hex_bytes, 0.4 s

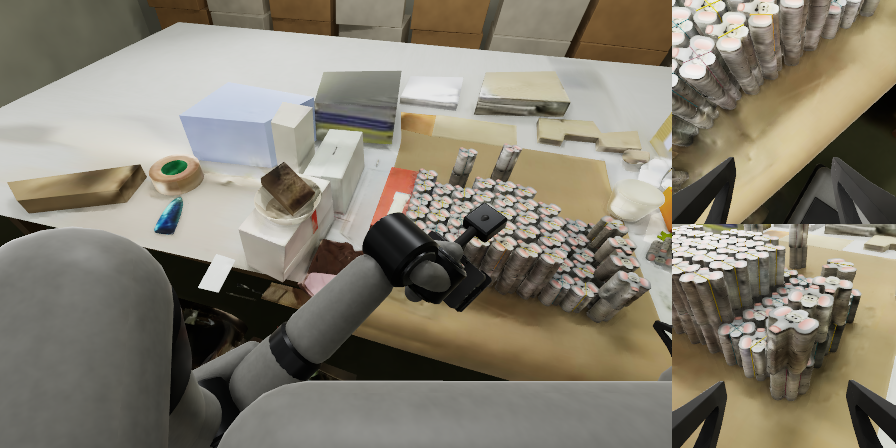R 572 515 265, -24 27 93, 97 0 24, 76. L 202 459 321, 57 74 36, 54 0 -84, 62. Base. Camera 645, 0 72 69, 100 1 0

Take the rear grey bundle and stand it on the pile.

82780680780780D7F82418008008008008008004CF800800800
